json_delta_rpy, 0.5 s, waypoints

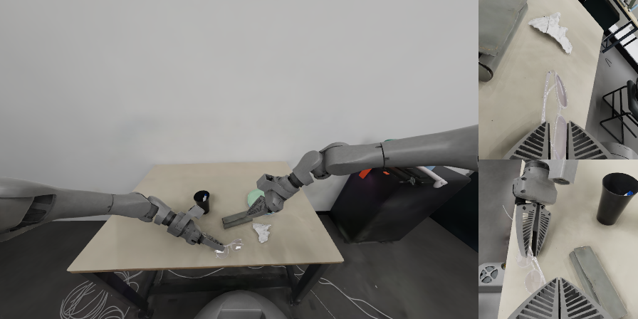R 423 -22 161, 0 62 -79, 100 0 0, 0. L 357 100 27, -15 -81 -57, -69 -33 64, 19. Base. Camera 49 24 676, 85 0 -53, 1 -100 1

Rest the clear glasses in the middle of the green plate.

{"right": {"position": {"x": 0.2, "y": 0.1, "z": 0.0}, "rotation": {"roll": 0.0, "pitch": 0.0, "yaw": -0.1}}, "left": {"position": {"x": 0.8, "y": -2.0, "z": 0.8}, "rotation": {"roll": -0.7, "pitch": -0.2, "yaw": 0.0}, "grip": 0.06}}
